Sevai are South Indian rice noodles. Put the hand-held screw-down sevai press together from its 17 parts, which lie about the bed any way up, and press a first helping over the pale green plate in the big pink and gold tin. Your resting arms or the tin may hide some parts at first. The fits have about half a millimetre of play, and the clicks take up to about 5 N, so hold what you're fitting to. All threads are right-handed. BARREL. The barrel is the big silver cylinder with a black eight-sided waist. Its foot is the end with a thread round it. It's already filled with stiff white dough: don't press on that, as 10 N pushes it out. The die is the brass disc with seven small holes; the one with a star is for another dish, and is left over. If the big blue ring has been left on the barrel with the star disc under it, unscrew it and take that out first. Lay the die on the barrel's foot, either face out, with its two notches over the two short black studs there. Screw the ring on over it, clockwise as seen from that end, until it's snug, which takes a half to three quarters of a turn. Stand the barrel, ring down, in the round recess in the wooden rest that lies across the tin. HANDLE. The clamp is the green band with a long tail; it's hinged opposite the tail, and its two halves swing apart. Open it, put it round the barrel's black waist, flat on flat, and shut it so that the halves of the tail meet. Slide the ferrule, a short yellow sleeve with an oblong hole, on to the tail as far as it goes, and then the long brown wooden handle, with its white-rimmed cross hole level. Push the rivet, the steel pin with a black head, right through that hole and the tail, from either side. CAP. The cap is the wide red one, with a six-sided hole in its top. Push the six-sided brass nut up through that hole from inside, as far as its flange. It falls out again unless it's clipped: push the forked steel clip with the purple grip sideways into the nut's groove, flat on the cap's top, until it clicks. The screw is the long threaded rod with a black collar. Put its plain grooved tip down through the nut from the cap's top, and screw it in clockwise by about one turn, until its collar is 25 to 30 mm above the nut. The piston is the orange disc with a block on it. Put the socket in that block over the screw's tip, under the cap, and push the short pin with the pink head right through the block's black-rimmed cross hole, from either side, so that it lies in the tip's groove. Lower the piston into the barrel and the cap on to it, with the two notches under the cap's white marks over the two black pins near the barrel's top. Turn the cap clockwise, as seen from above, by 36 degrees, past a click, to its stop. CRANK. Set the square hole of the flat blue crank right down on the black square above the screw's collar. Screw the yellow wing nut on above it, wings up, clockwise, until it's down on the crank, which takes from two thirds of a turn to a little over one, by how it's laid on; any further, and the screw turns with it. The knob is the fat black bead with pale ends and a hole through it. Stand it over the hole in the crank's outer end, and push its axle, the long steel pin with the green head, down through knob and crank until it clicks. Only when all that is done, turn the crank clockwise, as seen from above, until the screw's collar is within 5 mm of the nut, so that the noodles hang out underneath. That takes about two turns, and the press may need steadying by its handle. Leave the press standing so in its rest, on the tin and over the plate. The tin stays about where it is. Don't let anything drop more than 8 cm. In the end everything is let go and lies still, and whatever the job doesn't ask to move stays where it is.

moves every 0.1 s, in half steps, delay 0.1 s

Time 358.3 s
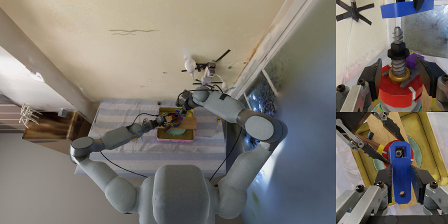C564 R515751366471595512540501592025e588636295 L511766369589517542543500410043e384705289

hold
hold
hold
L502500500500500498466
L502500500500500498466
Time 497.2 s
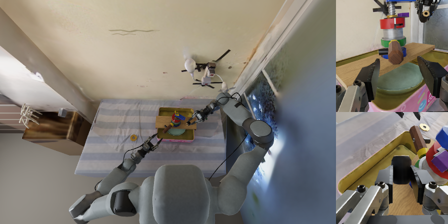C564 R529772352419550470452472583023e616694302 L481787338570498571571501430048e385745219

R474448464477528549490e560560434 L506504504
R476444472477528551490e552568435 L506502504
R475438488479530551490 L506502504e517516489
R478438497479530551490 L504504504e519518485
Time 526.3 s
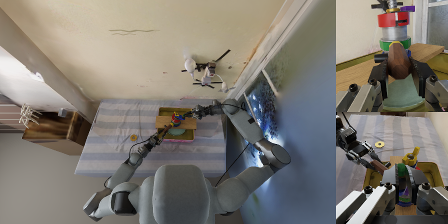C564 R522752361413549504504499600014e631712281 L491788349570499571571501430026e396758221

R485502479
R487502483
R489502485
R491502485
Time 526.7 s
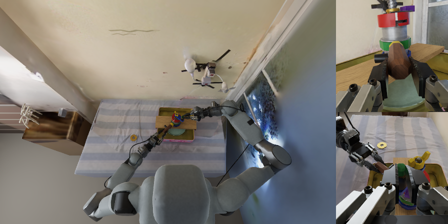C564 R519752358413549503504500600014e632712280 L491788349570499571571501430026e396758221

R491502485
R493502490
R497502492
R500502496
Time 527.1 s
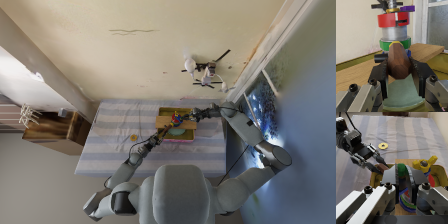C564 R517752357413549503504500600014e632712279 L491788349570499571571501430026e396758221

R500502496
R500502496
R500500500
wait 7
R475500490
R449502481
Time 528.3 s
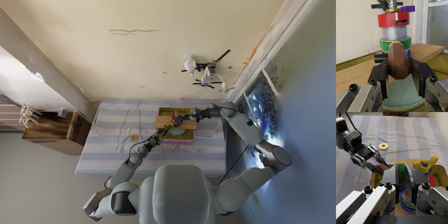C564 R517752357413550503504500600013e632712280 L491788349570499571571501430026e396758221

R431502485
R432502496
R439502516
R442502530
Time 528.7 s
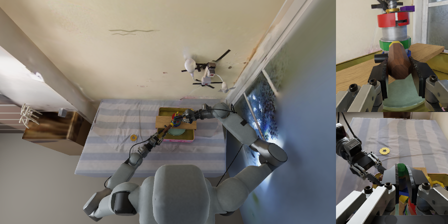C564 R503753356413549503504500600014e627714286 L491788349570499571571501430026e396758221

R453502547
R464504556
R482504563
R494504568
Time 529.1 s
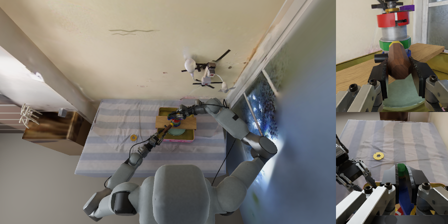C564 R496753364413549502503500600014e621716294 L491788349570499571571501430026e396758221

R512504569
R526504570
R544504563
R554504556
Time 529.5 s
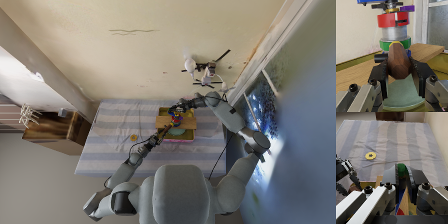C564 R498754375413549501502501600014e615716300 L491788349570499571571501430026e396758221

R564504538
R569506525
R574508507
R575508493
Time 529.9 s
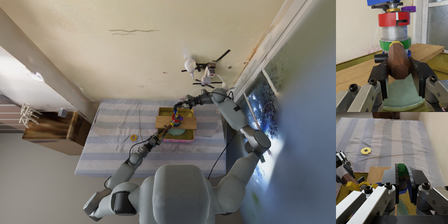C564 R511754382413549503503500600014e617714299 L491788349570499571571501430026e396758221

R562506470
R551506457
R536506444
R524506437
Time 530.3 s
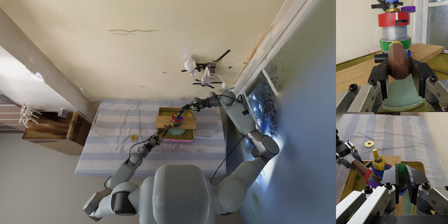C564 R522755374413549503504500600014e624713291 L491788349570499571571501430026e396758221

R506504432
R492506431
R472504434
R460504437
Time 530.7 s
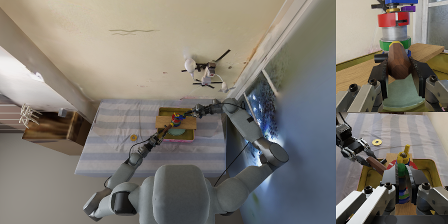C564 R522755364413549504504500600014e630712283 L491788349570499571571501430026e396758221

R471504458
R470504474
R465502482
R461502479
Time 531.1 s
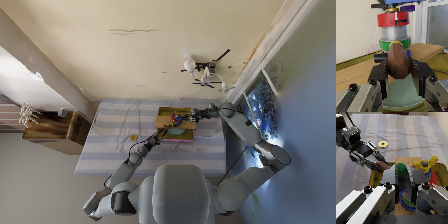C564 R515755356413550503504500600014e632712280 L491788349570499571571501430026e396758221

R475500486
R480502495
R478502499
R474502498
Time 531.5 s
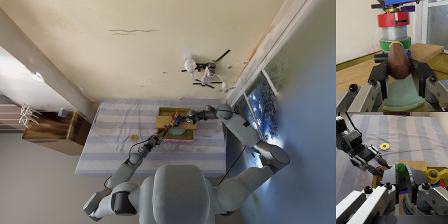C564 R511755355413550503504500600014e631713281 L491788349570499571571501430026e396758221

R480502501
R484502501
R484502501
R484502501
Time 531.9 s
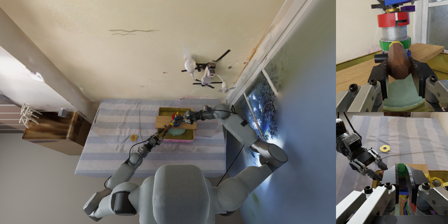C564 R507756355413549503503500600014e630714283 L491788349570499571571501430026e396758221

R486502499
R492502499
R496502498
R496502498
